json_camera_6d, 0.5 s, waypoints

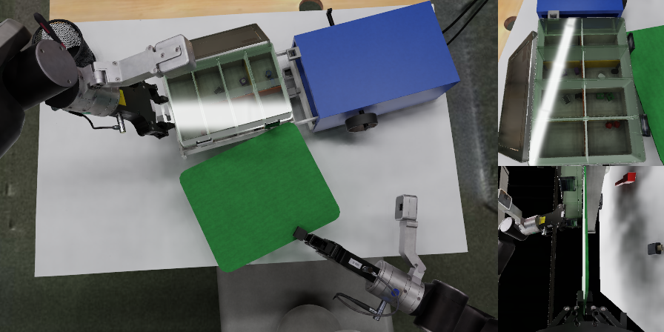R 85 113 718, -87 -48 9, 1 17 99, 2. L -147 -90 733, 41 5 91, 26 95 -17, 40. Camera 816, 0 -17 -98
{"right": {"position": [0.085, 0.113, 0.718], "rotation": [0.489, -0.860, 0.148, 0.005, 0.172, 0.985], "gripper": 0.002}, "left": {"position": [-0.147, -0.090, 0.733], "rotation": [0.873, -0.306, -0.380, 0.259, 0.951, -0.170], "gripper": 0.040}}

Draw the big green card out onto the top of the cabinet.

{"right": {"position": [0.089, 0.123, 0.717], "rotation": [0.477, -0.866, 0.151, 0.004, 0.174, 0.985], "gripper": 0.000}, "left": {"position": [-0.147, -0.090, 0.733], "rotation": [0.873, -0.305, -0.381, 0.258, 0.951, -0.170], "gripper": 0.028}}
